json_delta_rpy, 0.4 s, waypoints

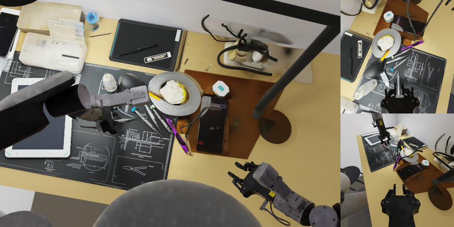R 231 -152 86, 40 71 -58, 87 -50 -1, 24. L 330 201 50, 9 -25 -96, -94 -33 0, 18. Camera 126 10 1096, 22 3 -97, 15 -99 0

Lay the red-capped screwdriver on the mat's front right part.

{"right": {"position": {"x": -0.2, "y": -0.1, "z": -0.2}, "rotation": {"roll": -0.1, "pitch": 0.0, "yaw": 0.0}}, "left": {"position": {"x": -2.9, "y": 1.3, "z": -11.6}, "rotation": {"roll": 0.4, "pitch": 0.2, "yaw": -0.5}}}
